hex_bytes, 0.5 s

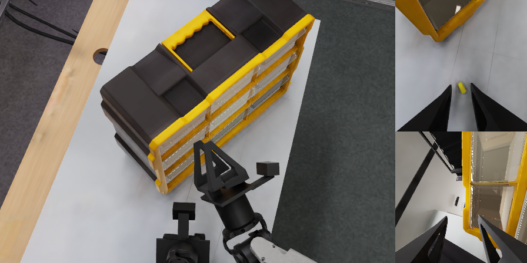R 12 788 290, -43 -46 77, -32 88 35, 59. L -25 1035 178, 4 86 51, 100 -2 -4, 36. Camera 1077, 0 93 38, 100 0 0

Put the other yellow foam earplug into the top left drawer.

8067FE80180080080055F7DB7D67AA9A56AB626981
